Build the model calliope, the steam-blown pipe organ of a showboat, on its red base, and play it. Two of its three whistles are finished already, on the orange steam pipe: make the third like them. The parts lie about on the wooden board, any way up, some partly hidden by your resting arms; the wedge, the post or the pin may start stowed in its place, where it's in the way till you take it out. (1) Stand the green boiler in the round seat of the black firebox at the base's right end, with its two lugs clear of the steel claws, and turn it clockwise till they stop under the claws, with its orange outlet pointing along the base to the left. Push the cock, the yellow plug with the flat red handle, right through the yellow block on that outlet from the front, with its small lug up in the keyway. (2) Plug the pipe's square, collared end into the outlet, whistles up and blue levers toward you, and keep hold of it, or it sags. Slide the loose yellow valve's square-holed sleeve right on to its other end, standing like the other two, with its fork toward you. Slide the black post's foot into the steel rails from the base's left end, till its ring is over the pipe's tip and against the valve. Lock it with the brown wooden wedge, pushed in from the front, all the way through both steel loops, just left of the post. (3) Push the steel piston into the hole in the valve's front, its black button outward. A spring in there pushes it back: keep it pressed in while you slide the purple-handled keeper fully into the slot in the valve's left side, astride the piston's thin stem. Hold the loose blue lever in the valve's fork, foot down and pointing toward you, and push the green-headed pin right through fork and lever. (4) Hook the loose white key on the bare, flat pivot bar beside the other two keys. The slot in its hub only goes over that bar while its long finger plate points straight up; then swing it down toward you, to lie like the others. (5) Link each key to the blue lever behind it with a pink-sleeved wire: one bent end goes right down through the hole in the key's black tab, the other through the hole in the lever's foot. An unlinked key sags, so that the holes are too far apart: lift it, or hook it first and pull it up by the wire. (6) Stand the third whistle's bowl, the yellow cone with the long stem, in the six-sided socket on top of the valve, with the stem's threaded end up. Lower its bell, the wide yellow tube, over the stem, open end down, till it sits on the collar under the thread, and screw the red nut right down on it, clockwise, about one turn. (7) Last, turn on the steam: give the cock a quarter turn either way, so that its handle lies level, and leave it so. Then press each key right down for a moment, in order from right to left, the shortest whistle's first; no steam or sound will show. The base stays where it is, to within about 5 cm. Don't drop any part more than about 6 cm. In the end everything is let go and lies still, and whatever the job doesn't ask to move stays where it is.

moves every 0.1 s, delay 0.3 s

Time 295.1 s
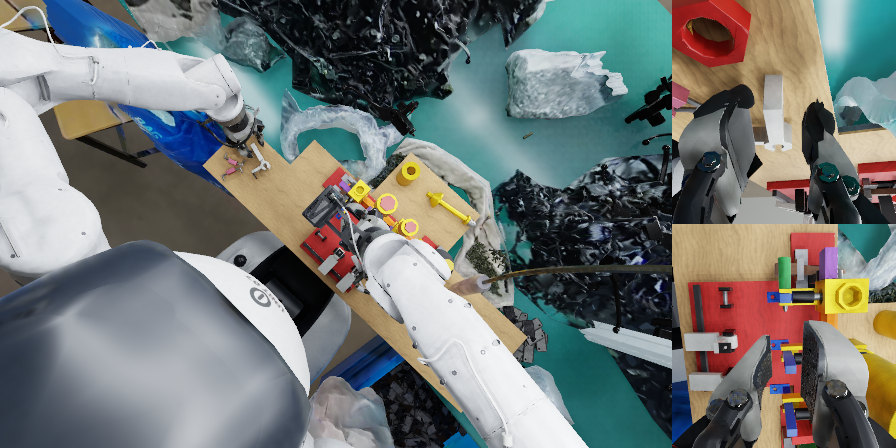C585 R507679270470584545569486571018e559586182 L448732320514597480585498552027e375627316

L500508499
L499505499
L498503499
L498502499
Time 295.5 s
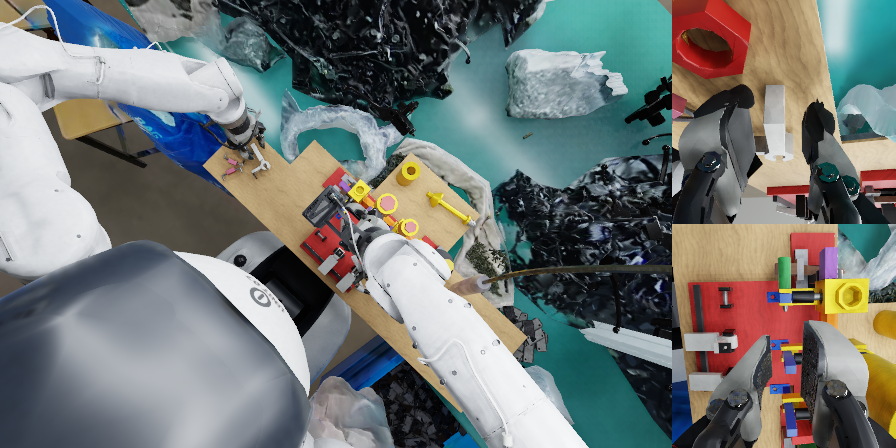C585 R507679270470584545569486571018e559586182 L448734320514597480585499552027e377626317

L498501499
L498501499
L498501499
L498501499
L498501499
L498501499
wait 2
L500500500500500500472
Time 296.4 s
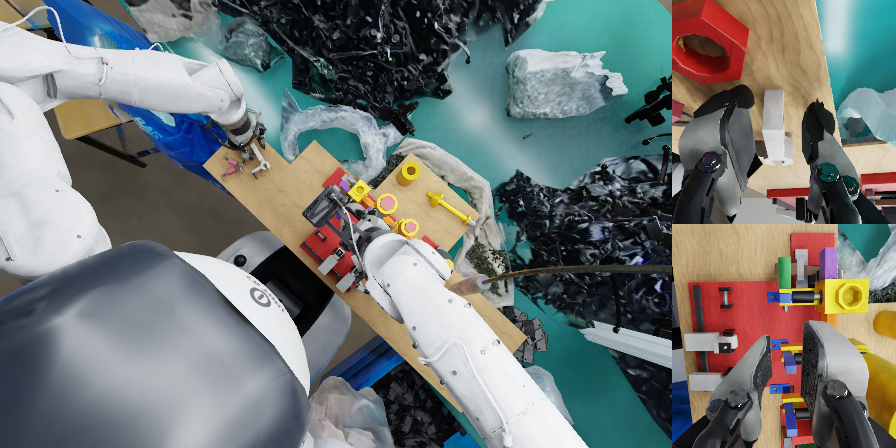C585 R507679270470584545569486571018e559586182 L448735320513597480585499552027e377627317

L500500500500500500472
L500500500500500500484
L500500500500500500489
L500500500500500500489
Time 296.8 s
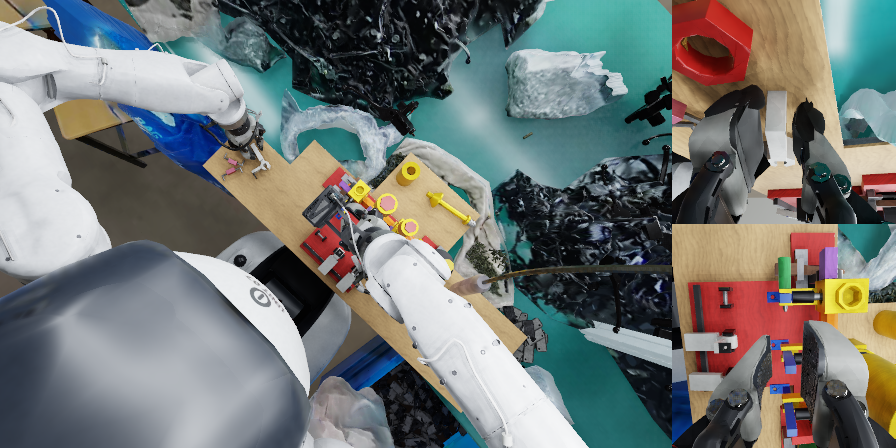C585 R507679270470584545569486571018e559586182 L447735320513597479585499552014e377627317

L500500500500500500489
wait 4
R499500498502499501540 L500493500
R499500496505499503540 L500486500
R498502490507497505540 L502482501
R497503486509496506540 L503481502
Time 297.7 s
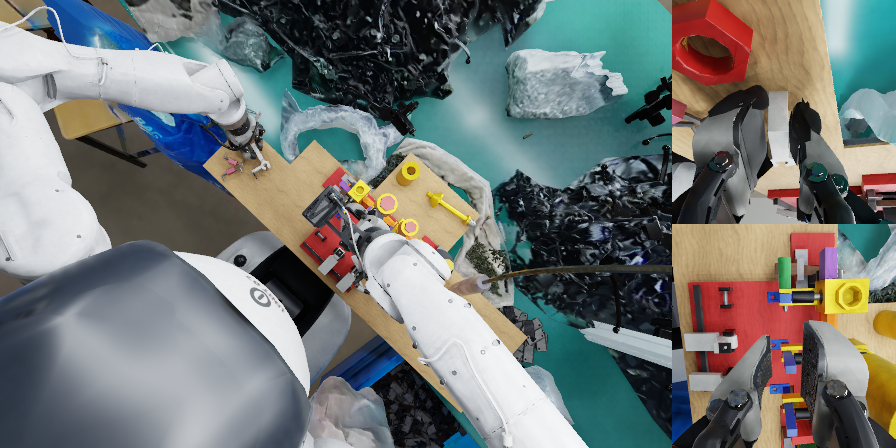C585 R507678270470584545568486571023e560586181 L447735319513597479585500552011e377626317

R497503481511494508540 L504486500502502498490
R498504477513493510525 L506491498503504496490
R502505471513494512509 L508491494504506494490
R503505467512495512500 L509490492505508492490
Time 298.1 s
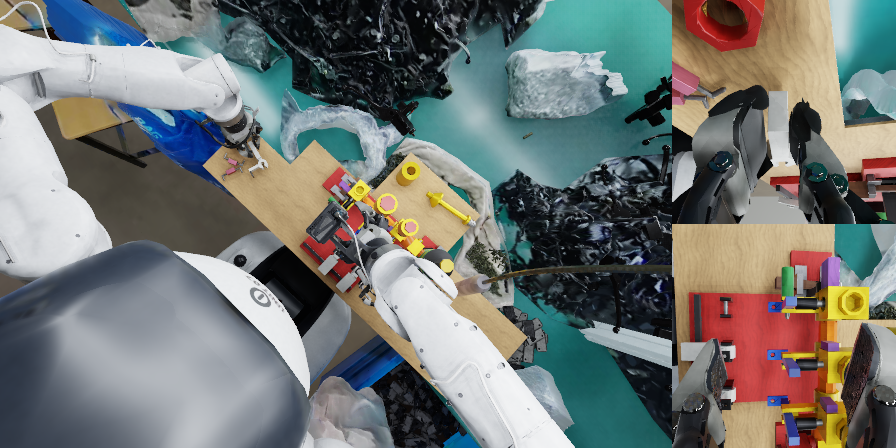C585 R506678267462576553565481573083e563591173 L447729319513597480585500552011e374624316

R506506465510497511500 L510489490506510491490
R508507465509499511500 L509490489506510492490e493491496
R508506469508500510500 L507491489505509493490e494491497
R507510471508503508500 L507491491505509493490
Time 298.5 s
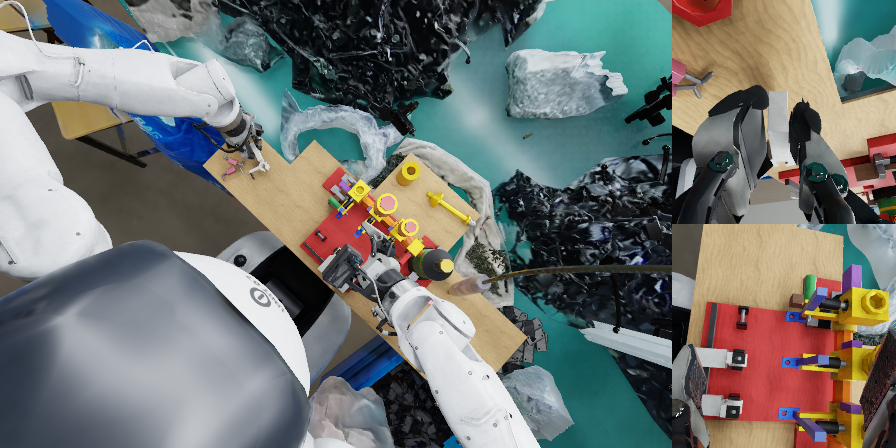C585 R507680256447558562561476575099e565603153 L450726317520597485590488543011e371622314

R506515471508506507500 L508491491505509492490
R503515472507507507500 L508492490505509493490
R495520484511507507500 L508491489506510492490
R489525494515508506500e528476531 L510490488506511491490
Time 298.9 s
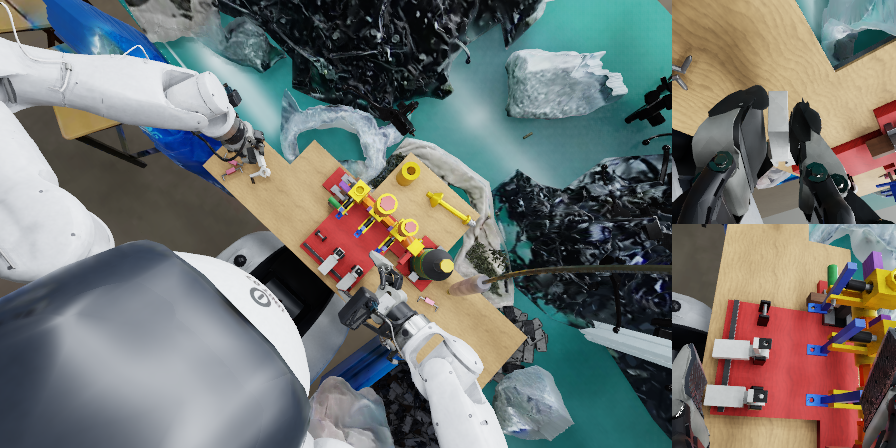C585 R510683243441544568563474573099e558618132 L453722313528595490593476529011e368619313

R487525491508503504500e544463547 L506493490504508494490
R478529497507498504500e553478580 L506494490504508494490
R475531507510498506500 L507493490506509492490
R474530506508496505500 L506494489505508493490
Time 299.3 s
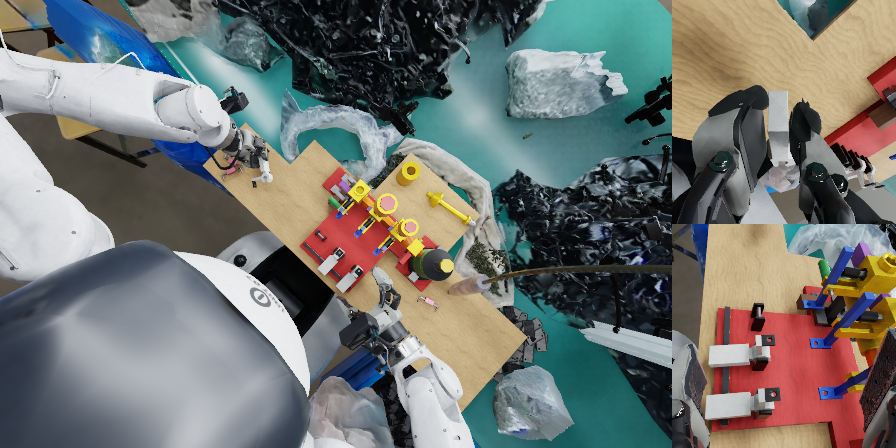C585 R510690238446527580573467560099e553627126 L456719310538592493592463513011e365618310

R478526510507497507500 L507494488505510493490
R483523518509498508500e504518631 L510492486507512491490
R484522515506496507500e483509654 L510492485507513489490
R486520509501494502500e460503641 L510492484507514489490
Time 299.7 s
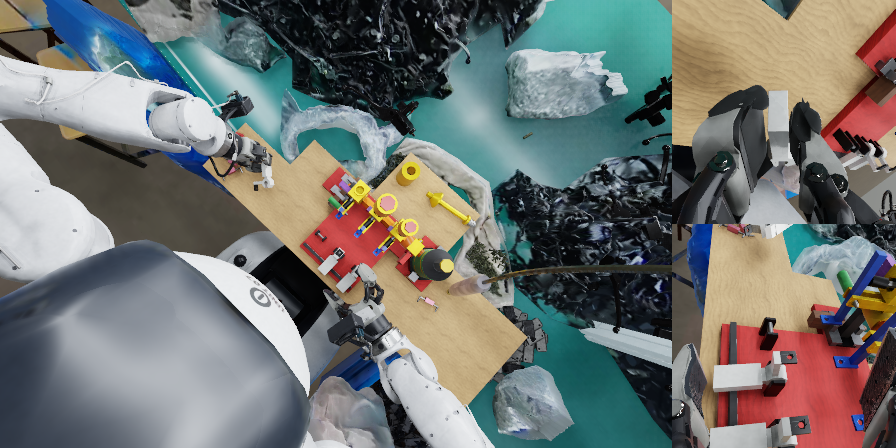C585 R503699241445511583575463555099e566627156 L459716306546589495589454498011e363617309

R491513505500495499500e466501589 L504496490504508495490
R494507501501496497500e479500544 L501499495
R497503498500497498500
R500501498
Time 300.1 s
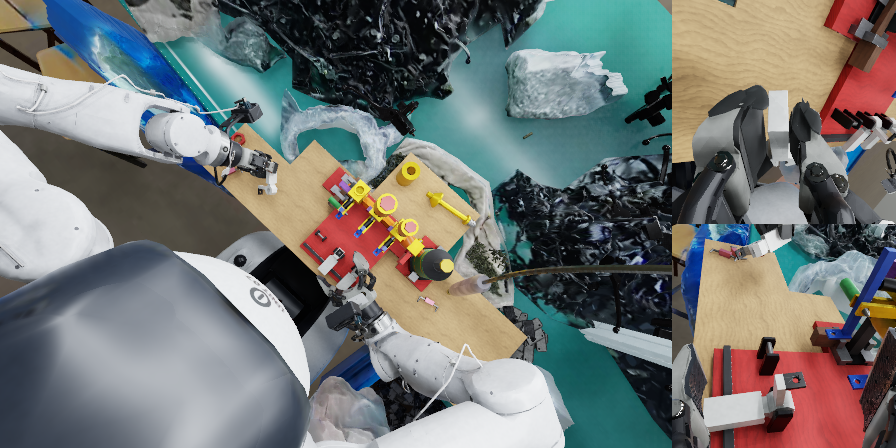C585 R500705247444500583578467553099e563631197 L463713301557582495579443477011e361617307

hold
hold
hold
R500495501499499499500 L501499499501502498490
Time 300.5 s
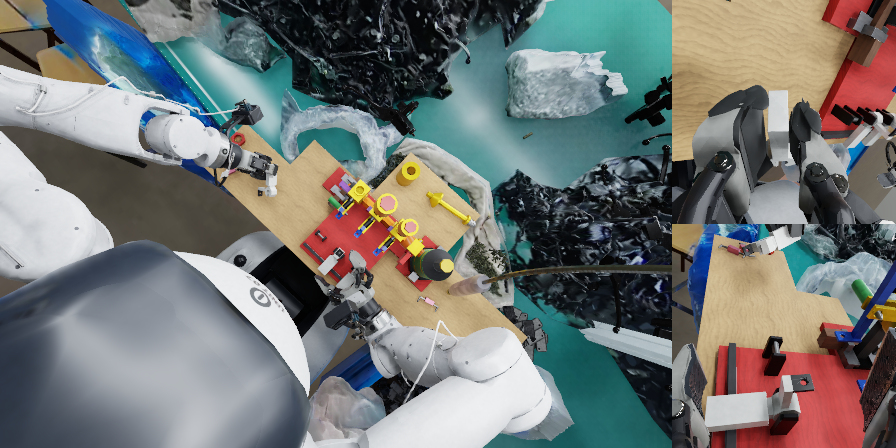C585 R498706247442501581576466555099e559630207 L463713300557582495579443476011e361617307

R500489502497497498500 L503498497502504496490
R501482500496496497500e507470493 L504497493504506495490
R502478497497495496500e509465486 L505496491505508494490
R504484499497499497500 L508494487506511491490
R504494500496502497500 L509494486508513490490
R501509500500504501500e509514483 L509494485508513490490
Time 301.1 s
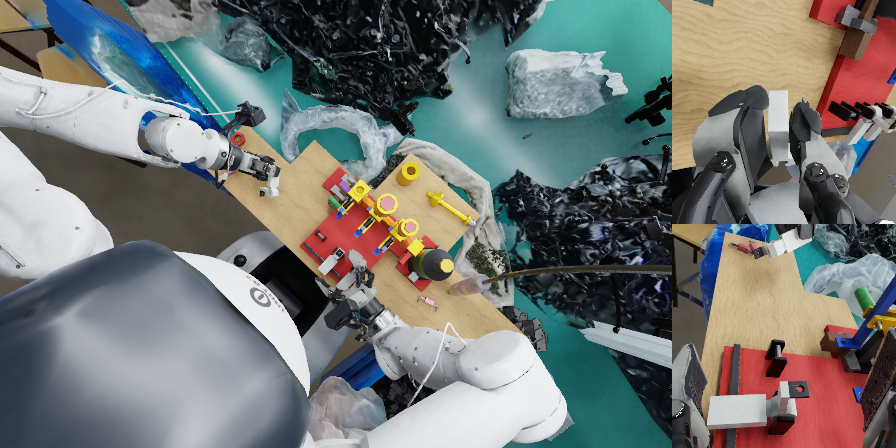C585 R498701247437507578572466561099e560623207 L465711299562578494573440468011e361617307

R498519501506504505500e512540475 L509494484507513490490
R498520502506505505500 L509495484507513489490
R497515501504503504500 L509497486508513489490
R498507500502501503500 L509498486508513490490
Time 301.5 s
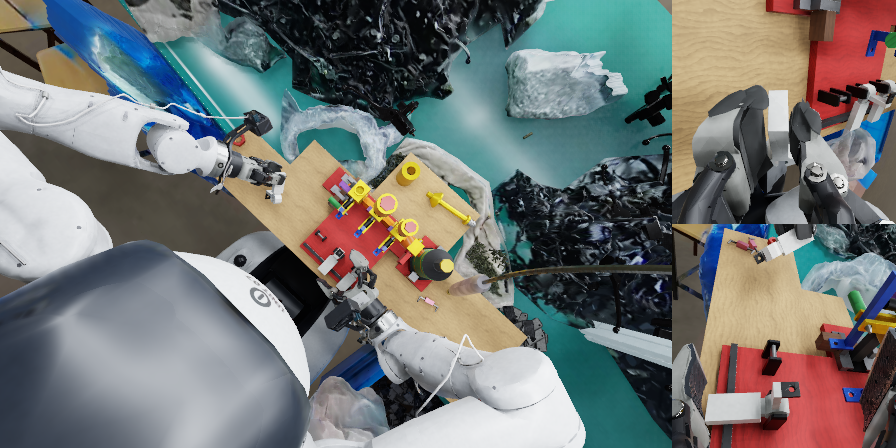C585 R499701247439508579572465560099e562620203 L469708294572569491556435449011e361617307

R498504499 L509498486508513490490
R499502499 L509498486508513490490
L509498486508513490490
L509498486508513490490
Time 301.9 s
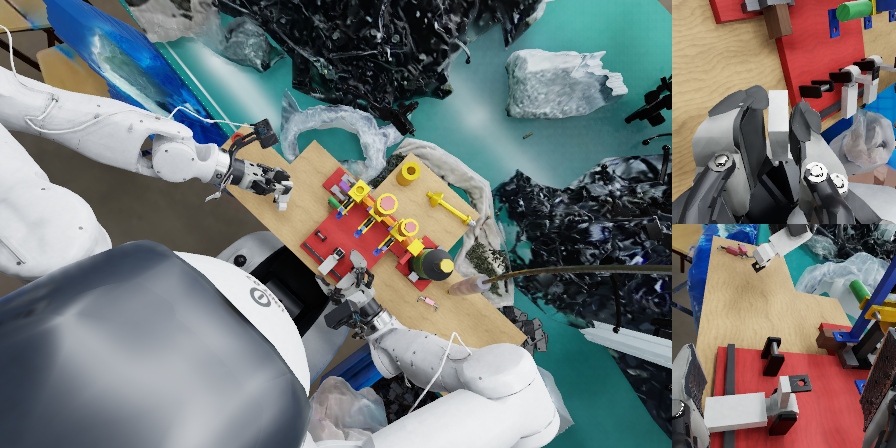C585 R498705247442501581576466555099e562631201 L474706288579558484534435432011e363619308

L509499486508513490490
Re502501496 L509500486508513490490
Re502501495 L509500486508514490490
Re503501495 L509501487508514490490
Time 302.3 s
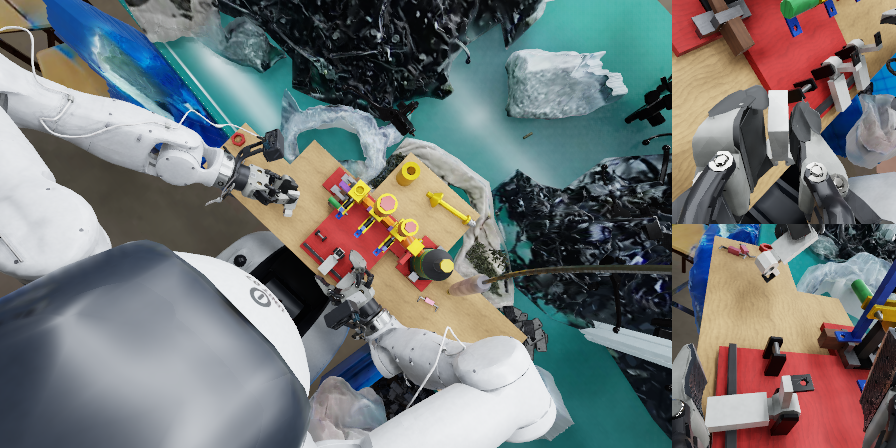C585 R498706247441501581576466555099e560631204 L478705282584548475510441420011e366622311

Re503501495 L510501487508513490490
Re503500495 L510502487508513490490
Re503500495 L510501486508513490490
Re503500495 L510502487508513490490e513515504
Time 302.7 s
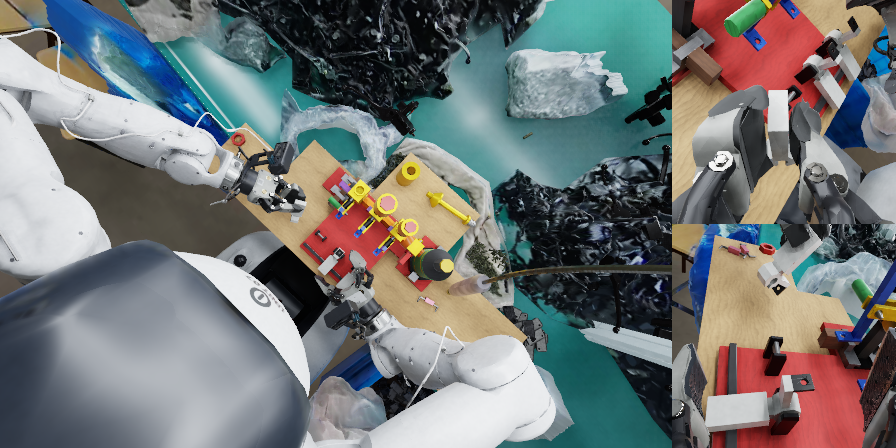C585 R498706247441501581576466555099e560631204 L482704276584539463485452414011e372625314

Re503500495 L510502487508514489490e514515503
Re503500495 L510503488508513489490
Re503500495 L511503487508513489490
Re503500495 L510503488507512490490
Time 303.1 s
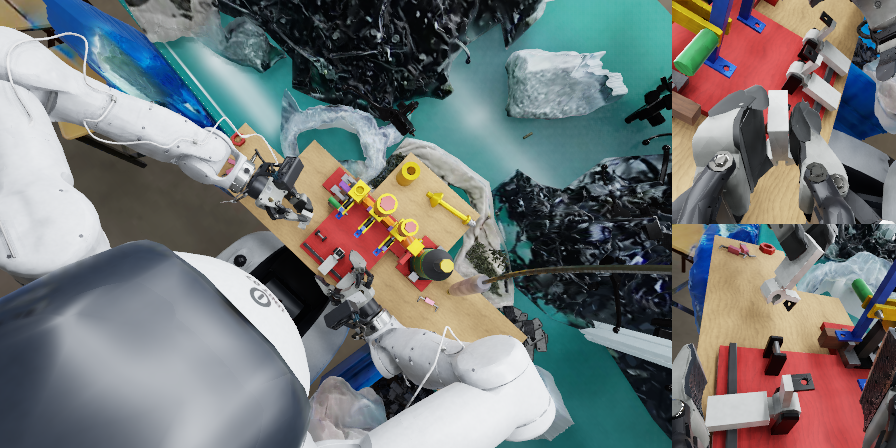C585 R498706247441501581576466555099e560631204 L486705270581532451461467414011e378630317

Re503500495 L509503490506510492490
Re503500495 L507502493505508494490
Re503500495 L506501494505507495490
Re503500495 L505501496504506495490
